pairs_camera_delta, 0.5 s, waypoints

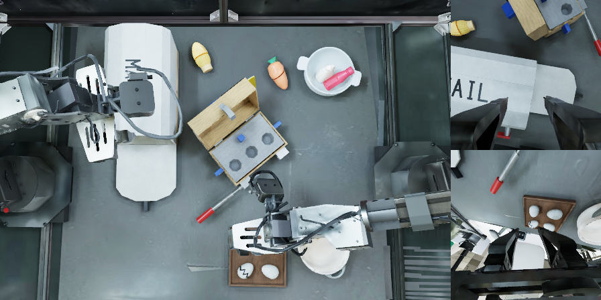R 53 210 724, -32 39 87, 95 7 31, 41. L -181 -52 621, 29 6 96, 18 98 -12, 41. Camera 851, 1 -11 -99

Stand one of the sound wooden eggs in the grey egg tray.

R: position x=+6 y=+7 z=+21 rotation rx=-0.3 ry=+0.6 rz=+0.1 grip=+1 | L: position x=+0 y=+0 z=+0 grip=+1
